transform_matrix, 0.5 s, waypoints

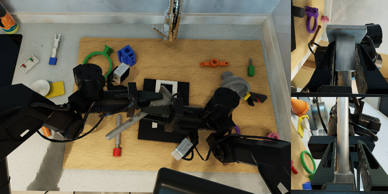R 354 107 169, -20 97 15, 17 -12 98, 27. L 396 84 155, 36 -92 -15, 16 -10 98, 24. Camera 194 62 706, 34 10 -93, 27 -96 0
right matrix: -0.964 0.171 -0.204 0.354 -0.226 -0.120 0.967 0.107 0.140 0.978 0.154 0.169; gripper: 0.027
left matrix: 0.920 0.163 0.357 0.396 0.375 -0.097 -0.922 0.084 -0.116 0.982 -0.150 0.155; gripper: 0.024

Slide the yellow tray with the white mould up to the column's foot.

right matrix: -0.962 0.192 -0.194 0.365 -0.218 -0.113 0.969 0.053 0.165 0.975 0.151 0.162
left matrix: 0.920 0.159 0.358 0.395 0.376 -0.099 -0.921 0.084 -0.111 0.982 -0.151 0.157; gripper: 0.009
